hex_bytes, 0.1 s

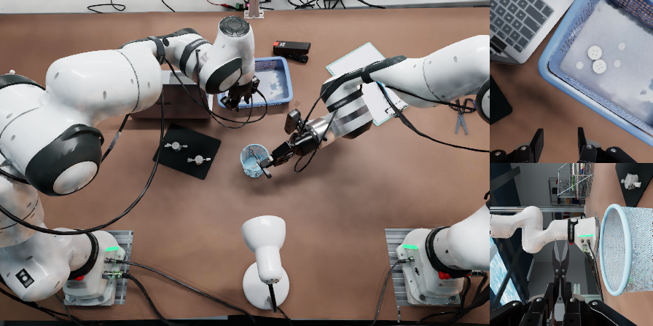R 43 873 293, -87 0 -50, 0 100 -1, 17. L -28 893 513, 1 100 1, 77 -1 63, 43. Camera 1028, -2 95 32, 100 2 0

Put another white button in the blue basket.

800800800800800800D027F473F82180A7F6711864
